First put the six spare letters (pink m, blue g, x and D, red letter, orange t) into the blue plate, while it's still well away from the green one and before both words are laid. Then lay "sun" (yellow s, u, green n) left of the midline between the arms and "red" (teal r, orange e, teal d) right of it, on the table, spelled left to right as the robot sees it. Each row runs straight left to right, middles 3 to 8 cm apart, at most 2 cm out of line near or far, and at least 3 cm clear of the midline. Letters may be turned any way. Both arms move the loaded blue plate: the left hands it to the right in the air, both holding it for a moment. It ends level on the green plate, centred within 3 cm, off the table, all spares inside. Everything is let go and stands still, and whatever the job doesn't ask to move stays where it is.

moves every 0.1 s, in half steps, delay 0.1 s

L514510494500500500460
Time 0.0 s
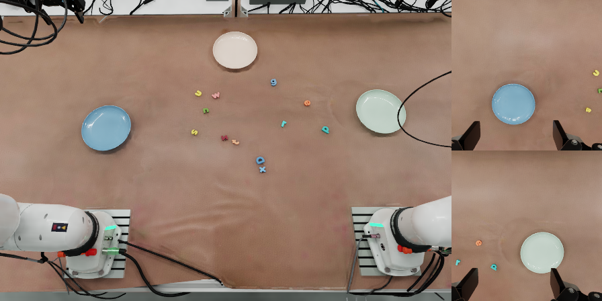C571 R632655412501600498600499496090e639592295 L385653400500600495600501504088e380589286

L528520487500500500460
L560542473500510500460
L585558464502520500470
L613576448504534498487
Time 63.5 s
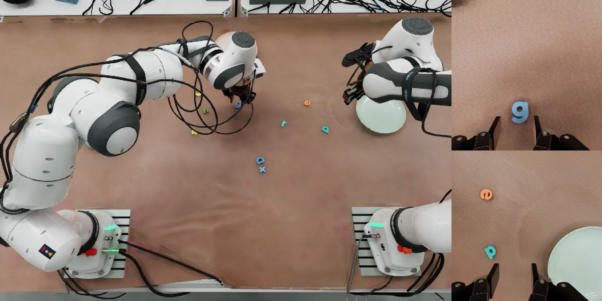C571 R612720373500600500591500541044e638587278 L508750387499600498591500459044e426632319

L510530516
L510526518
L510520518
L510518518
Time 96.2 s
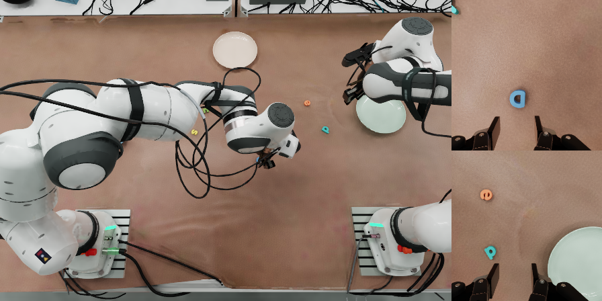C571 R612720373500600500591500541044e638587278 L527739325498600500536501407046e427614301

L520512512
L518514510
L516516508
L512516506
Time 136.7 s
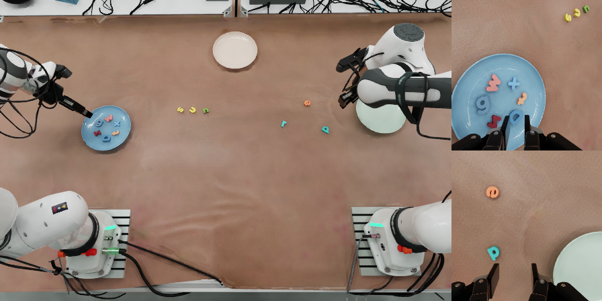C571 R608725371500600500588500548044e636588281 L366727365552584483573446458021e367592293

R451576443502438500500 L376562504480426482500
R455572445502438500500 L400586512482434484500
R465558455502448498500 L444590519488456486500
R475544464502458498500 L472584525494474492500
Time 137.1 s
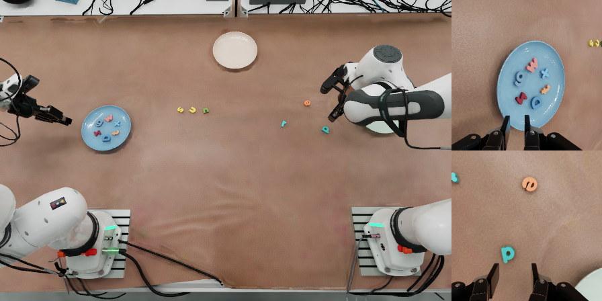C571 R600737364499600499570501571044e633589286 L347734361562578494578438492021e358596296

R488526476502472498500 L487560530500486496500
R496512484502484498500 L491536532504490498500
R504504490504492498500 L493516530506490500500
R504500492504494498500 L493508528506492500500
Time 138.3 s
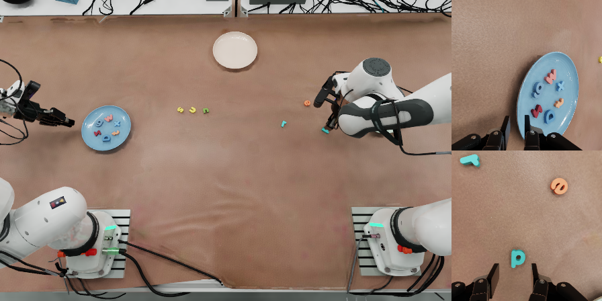C571 R597742360500600500557500582044e631590288 L345743364565576499576435501021e352601303

R502492498
R502494498
R502496498
hold
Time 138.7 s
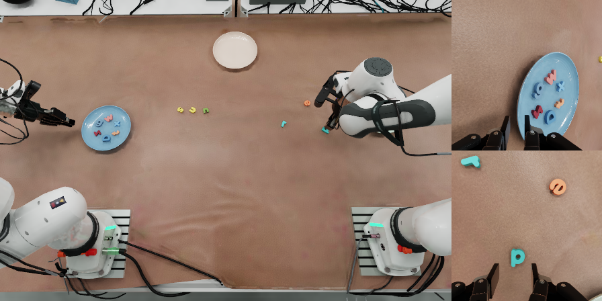C571 R597741360500600500558500582044e632590287 L345743364565576498576435500021e352602304

hold
hold
hold
hold
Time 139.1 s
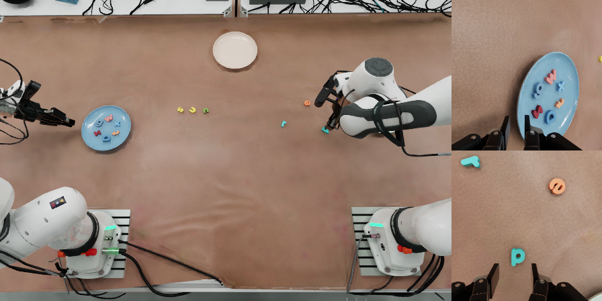C571 R598741360500600500558500581044e632590287 L345743364565576498576435500021e352602304

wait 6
R500518502
R500536502
R502554502500502500500
R500570504
R500576508
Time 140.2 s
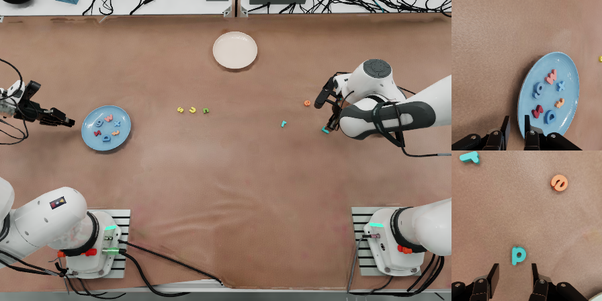C571 R598744359501600500558499581044e631591289 L345743364565576498576435500021e352602304

R500574510
R500564512
R500552514
R500542518
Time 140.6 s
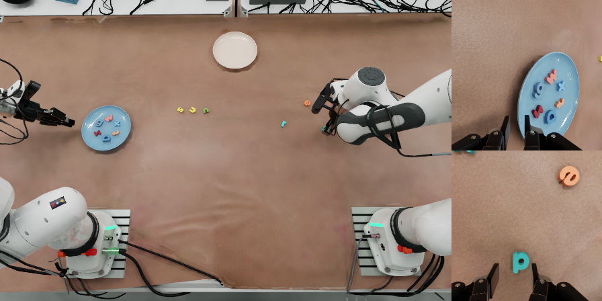C571 R598750358501600499558500581044e629593294 L345743364565576498576435500021e352602304

R500534520
R500528520
R500524520
R498522520
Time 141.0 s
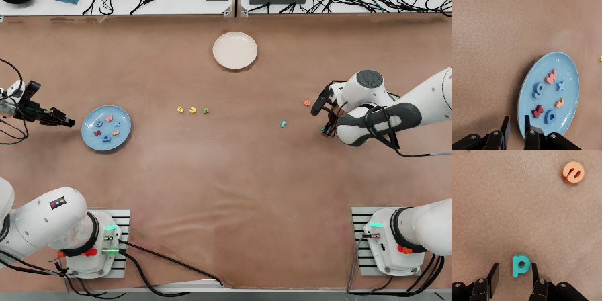C571 R598753358501600499558500581044e629594297 L345743364565576498576435500021e352602304

R498520520
R498520520
R500520516
R498516510
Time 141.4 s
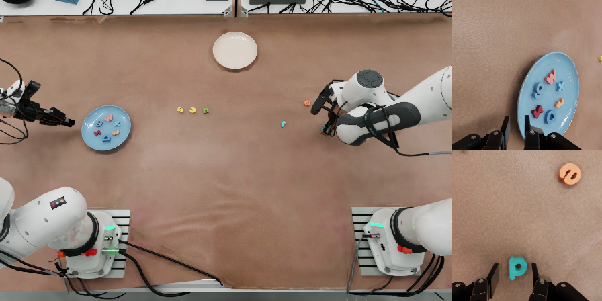C571 R598754359500600500559500581044e628595298 L345743364565576499576435500021e352602303

R496510504
R496502500
R496496498
R498492498
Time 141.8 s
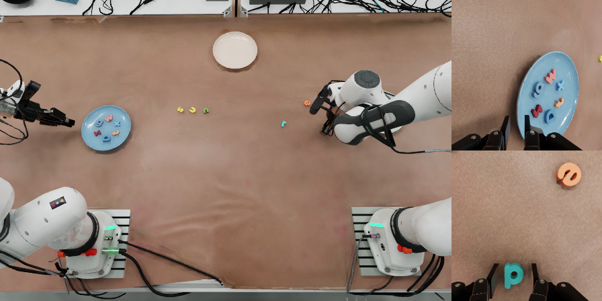C571 R598756360500600500559500581044e627597301 L345743364565576498576435500021e352601303

R500492496
R502494498
R504494498
R504494498
R502494498
R502494498
R502494496
R502494496
R502494496
R502494496
R502496496
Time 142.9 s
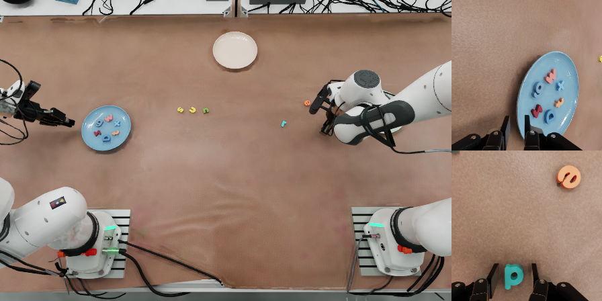C571 R598756361500600500559500581044e627597301 L345743364565576498576435500021e352601303

R502496494
R504498492
R502500494
R502500496
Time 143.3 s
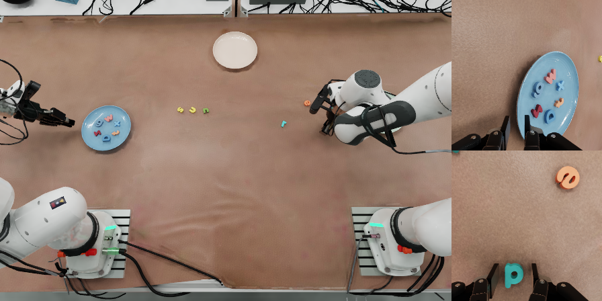C571 R598755360500600500559500581044e628596300 L345743364565576498576435500021e352601303

hold
hold
hold
R500500500498500500460
R500500500498500500460
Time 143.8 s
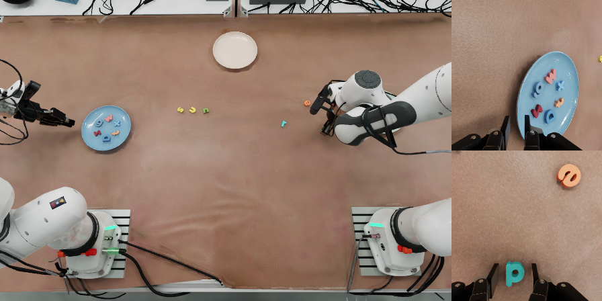C571 R598755360500600500559500581044e628596300 L345743364565576498576435500021e352601303

R500500500498500500460
R498500502500500500475
R498500504500500502478
R498500504500500502478
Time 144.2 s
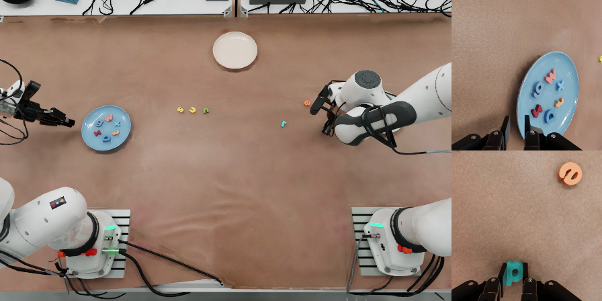C571 R598756360501600500559500581023e628596300 L345743364565576498576435500021e352601303

R498500504500500502478
R496500502
R496500502
R496500502
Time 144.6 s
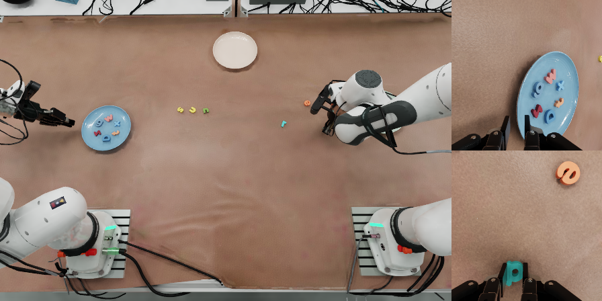C571 R598755360500600500559500580023e628596300 L345743364565576498576435500021e352601303

hold
R498482504
R500464504
R486434508500484500490
